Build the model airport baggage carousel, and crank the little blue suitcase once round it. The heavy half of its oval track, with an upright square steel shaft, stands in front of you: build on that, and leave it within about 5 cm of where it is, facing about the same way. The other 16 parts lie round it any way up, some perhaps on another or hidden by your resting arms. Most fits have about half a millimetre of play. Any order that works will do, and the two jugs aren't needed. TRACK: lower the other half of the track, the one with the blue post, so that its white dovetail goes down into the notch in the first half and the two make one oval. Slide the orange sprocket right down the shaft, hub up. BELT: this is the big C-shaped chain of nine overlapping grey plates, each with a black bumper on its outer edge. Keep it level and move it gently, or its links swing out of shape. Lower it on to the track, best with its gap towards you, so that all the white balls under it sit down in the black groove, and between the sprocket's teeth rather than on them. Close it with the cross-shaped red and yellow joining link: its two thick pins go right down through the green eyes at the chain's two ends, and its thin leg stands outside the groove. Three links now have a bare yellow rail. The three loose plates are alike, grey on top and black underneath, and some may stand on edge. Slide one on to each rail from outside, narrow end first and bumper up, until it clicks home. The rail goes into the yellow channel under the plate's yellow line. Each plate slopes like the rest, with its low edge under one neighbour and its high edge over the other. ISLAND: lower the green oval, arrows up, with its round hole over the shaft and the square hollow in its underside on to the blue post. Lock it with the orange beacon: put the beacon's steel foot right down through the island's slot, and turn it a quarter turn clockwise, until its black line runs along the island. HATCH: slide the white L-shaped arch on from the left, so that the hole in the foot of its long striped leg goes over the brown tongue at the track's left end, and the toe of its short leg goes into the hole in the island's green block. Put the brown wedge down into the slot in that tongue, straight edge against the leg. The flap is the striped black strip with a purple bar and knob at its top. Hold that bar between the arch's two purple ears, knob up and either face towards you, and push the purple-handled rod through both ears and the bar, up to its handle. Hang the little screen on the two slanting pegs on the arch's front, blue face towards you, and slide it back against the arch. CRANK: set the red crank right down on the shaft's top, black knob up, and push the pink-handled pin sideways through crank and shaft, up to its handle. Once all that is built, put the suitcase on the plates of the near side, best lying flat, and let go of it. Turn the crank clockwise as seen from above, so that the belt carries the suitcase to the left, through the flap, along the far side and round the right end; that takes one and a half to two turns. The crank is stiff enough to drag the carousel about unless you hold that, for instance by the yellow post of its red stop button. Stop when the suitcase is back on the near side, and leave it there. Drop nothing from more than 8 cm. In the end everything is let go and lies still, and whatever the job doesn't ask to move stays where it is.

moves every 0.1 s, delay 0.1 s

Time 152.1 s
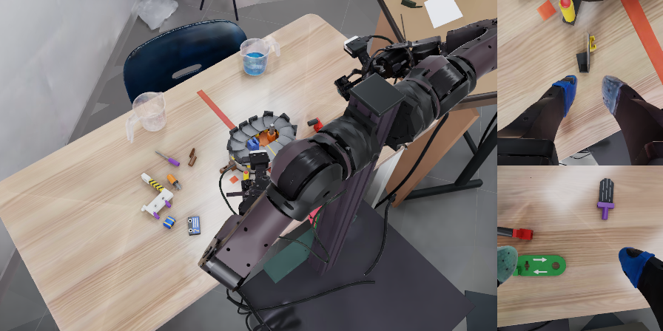C558 R574730462479586546584492553092e631660428 L510753390495587550599499512023e494692319

L501501497
hold
Le504502498
Le504502498
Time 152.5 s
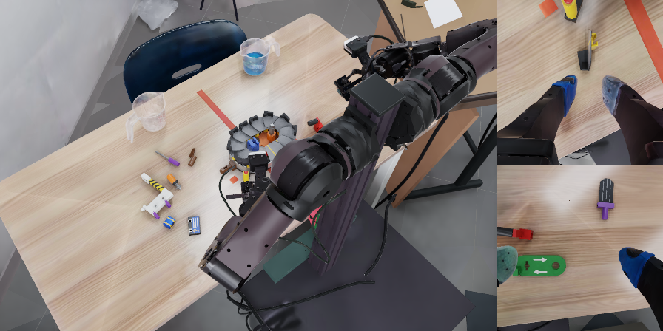C558 R574730462479586546584492553092e631660428 L509753390494587549599500513023e494692318

L503501499
L503501500
L502500501
hold
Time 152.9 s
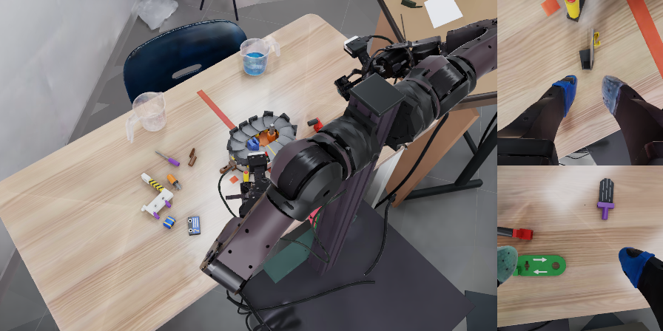C558 R574730462479586546584492553092e631660428 L509753390494587549599499513023e494692317

hold
hold
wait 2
L500507505500499501500
L500513509500499502500
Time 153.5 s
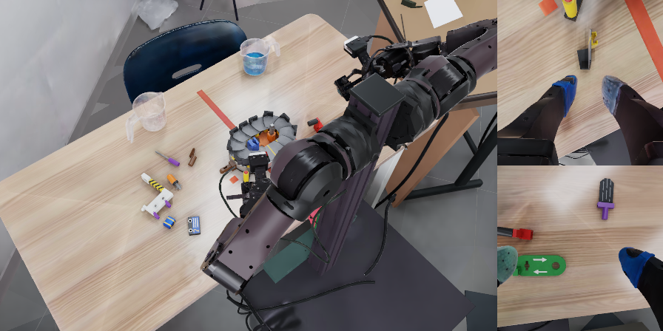C558 R574730462479586546584492553092e631660428 L510754390494587550599499513023e495693318

L500510507
L500508507
L499509507
L499510507500501501500
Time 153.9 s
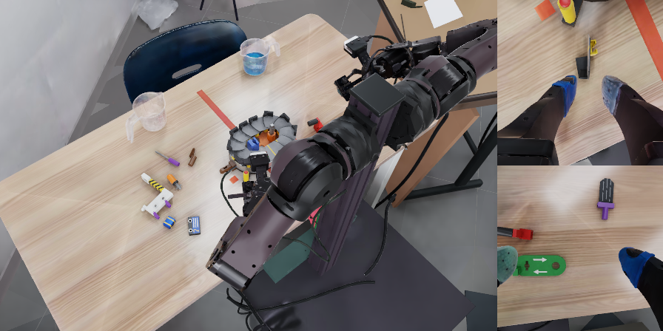C558 R574730462479586546584492553092e631660428 L510758393493587549599500514023e497696320

L499506505
L499504505e507506501
L500505505e508507501
L499507503
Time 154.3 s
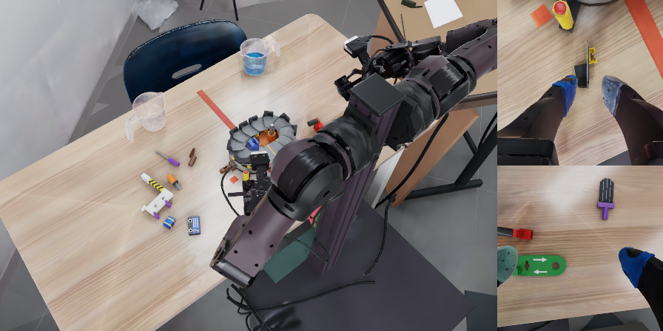C558 R574730462479586546584492553092e631660428 L510760395492586550599502512023e499699322

L500505501
L499504502
L499505504
L498504503
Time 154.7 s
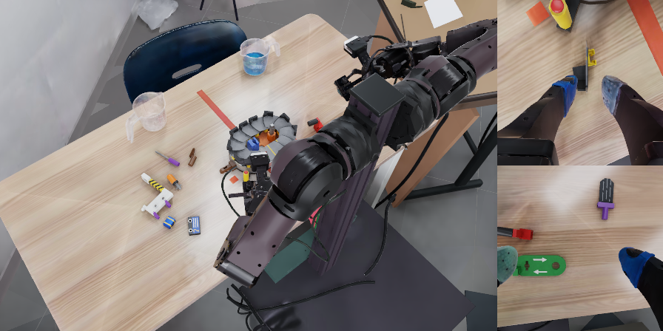C558 R574730462479586546584492553092e631660428 L510763395493587549599501513023e500700322

L498501503501500501477
L499500502500500501477
L499500501500499500491
hold
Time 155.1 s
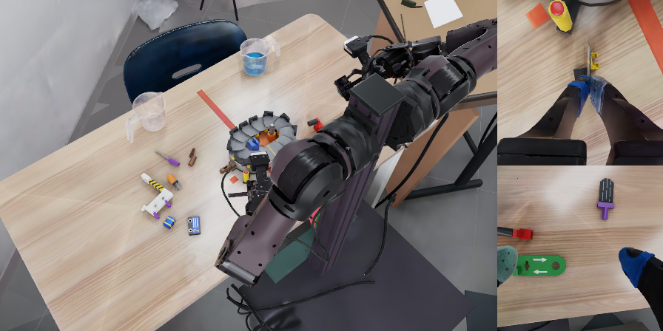C558 R574730462479586546584492553092e631660428 L510763396493587549599501512001e500700323

hold
hold
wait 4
R496500499500499500500e500503500
R487500496499496502500e499508501
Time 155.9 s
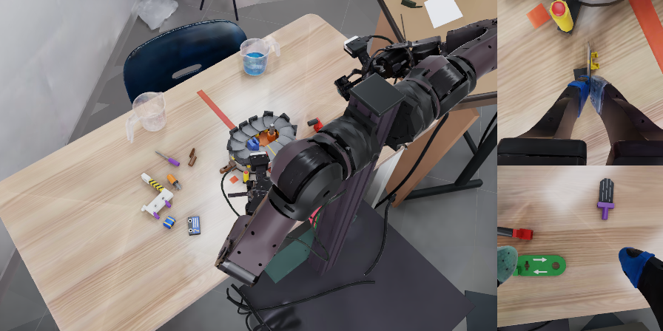C558 R574730461479587545584492553092e630661428 L509763396492587549599501513001e500700323

R473498493499492506500e497515501
R463497489498489509500e496522500
R458497484497487509500e494529499
R458495484498487509500e493535496
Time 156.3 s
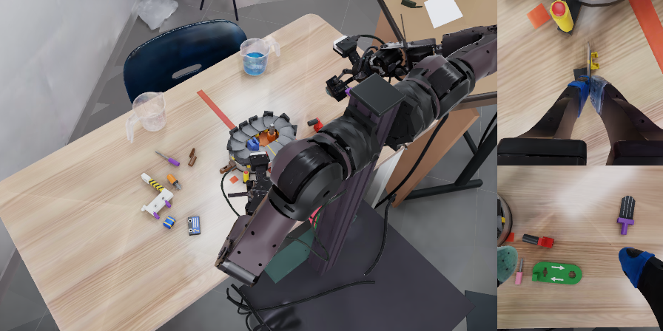C558 R561728459465584541576500565092e629669428 L509763396492587549599501513001e500700323

R460491486499488510500e492539491
R468490490500491509500e492541486
R480493495500495507500e491541480
R492496501501500504500e491540475
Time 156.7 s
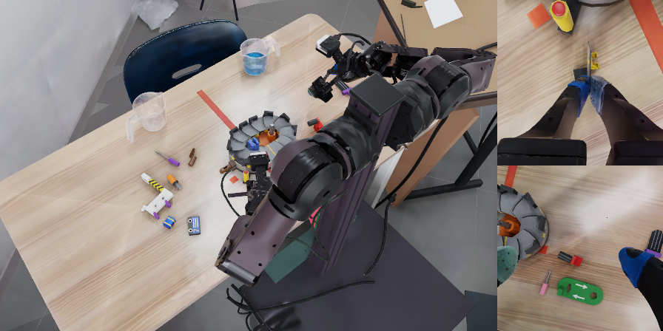C558 R549723457451578538566504575092e625685422 L509763396492587549599501513001e500700323

R507500506501505501500e491537471
R520505508499509498500e491533467
R532511508498512495500e491529466
R539515506497514493500e491524466
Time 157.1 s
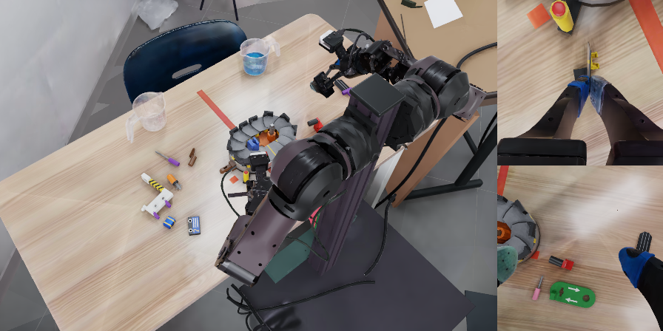C558 R556723462458579545573500568092e622695413 L509763396492587549599501513001e500700323

R543518502495514491500e492518468
R541517498495513492500e494513472
R533514496496511494500e496509478
R522510495496507496500e497505486
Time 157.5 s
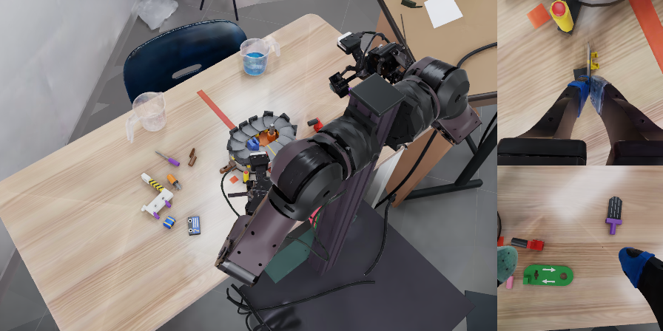C558 R571728463476585547584493554092e620701403 L509763396492587549599501513001e500700323

R509505496498502498500e499502494
R503502499
R501502499
R501501499
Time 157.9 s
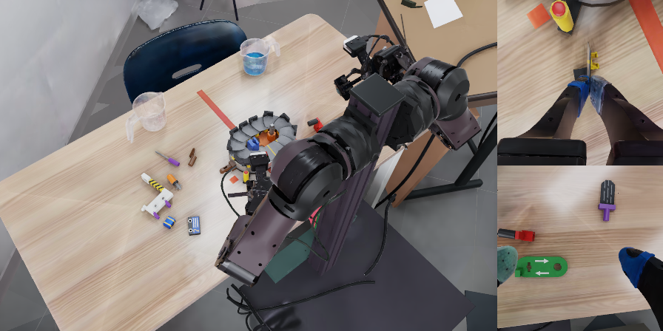C558 R573730462479586546585493553092e620702400 L509763396492587549599501513001e500700323

R501501499
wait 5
R498500498505498500460 L501490500500501500500
R496499497510496501460 L501481501501502501500
R493501492513493501460 L501480503503506503500
R492503489515492501464 L501486503504510504500
